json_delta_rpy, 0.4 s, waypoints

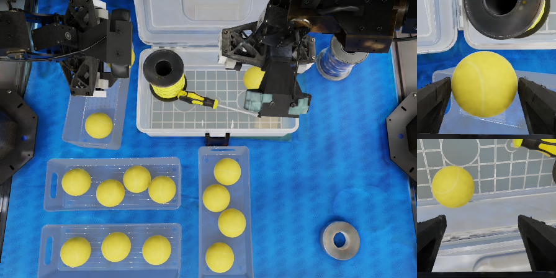R 113 -70 137, 9 17 -98, 0 99 17, 61. L 131 178 136, 30 -35 -89, -94 4 -33, 53. Camera -137 10 678, 20 0 -98, 1 -100 0

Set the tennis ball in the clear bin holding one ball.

{"right": {"position": {"x": 15.3, "y": -17.2, "z": -38.3}, "rotation": {"roll": -15.6, "pitch": 3.3, "yaw": -2.2}, "grip": 1.00}, "left": {"position": {"x": 26.9, "y": 61.2, "z": -37.0}, "rotation": {"roll": 10.6, "pitch": -0.1, "yaw": 5.9}, "grip": 0.75}}
